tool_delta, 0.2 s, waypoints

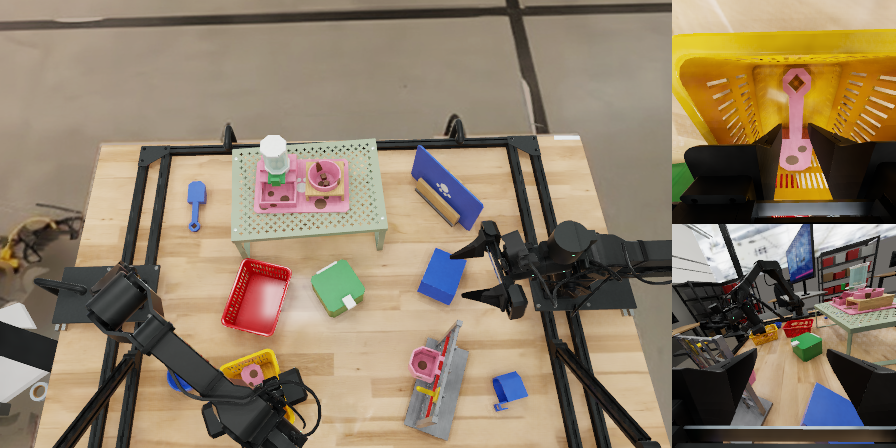R 222 847 291, -98 13 -14, -11 23 97, 80. L -168 994 92, -8 97 21, -93 1 -37, 29. Camera 1020, -1 90 43, 100 2 0

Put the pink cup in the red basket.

R500500500500500500500 L500500476500500500502
